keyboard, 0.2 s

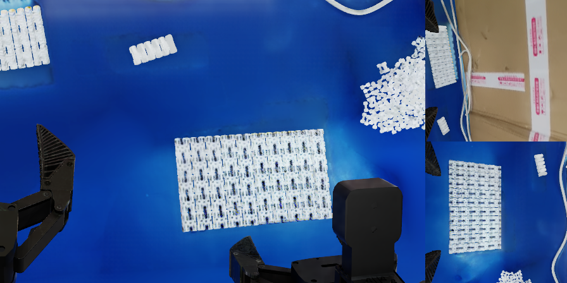R 245 773 11, -4 91 42, 100 0 9, 95. L -62 646 108, 1 58 82, 100 1 -2, 95. Camera 847, 21 97 13, 98 -21 0

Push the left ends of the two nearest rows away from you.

R> a3 f5 s1
